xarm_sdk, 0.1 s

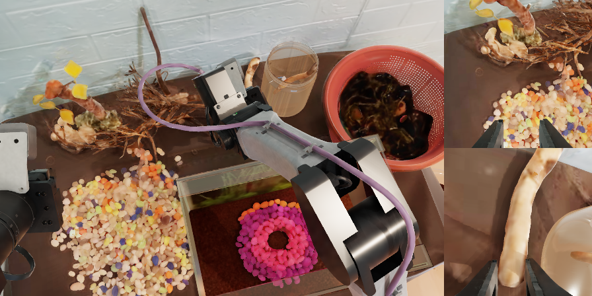R 540 -142 18, 61 -36 -71, 0 -89 45, 17. L 371 204 236, 68 -12 -72, -17 -99 0, 22. Camera 150 0 754, 37 -8 -92, -22 -98 0
right.set_servo_cartesian([540.2, -142.0, 18.1, 147.7, -32.8, 18.8])
right.set_gripper_position(163)
left.set_servo_cartesian([371.2, 204.3, 235.5, -180.0, -43.8, -9.7])
left.set_gripper_position(205)

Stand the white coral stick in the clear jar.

right.set_servo_cartesian([526.9, -138.5, 51.2, 149.5, -32.5, 14.3])
right.set_gripper_position(135)
left.set_servo_cartesian([371.0, 204.0, 235.6, -180.0, -43.9, -9.7])
left.set_gripper_position(209)
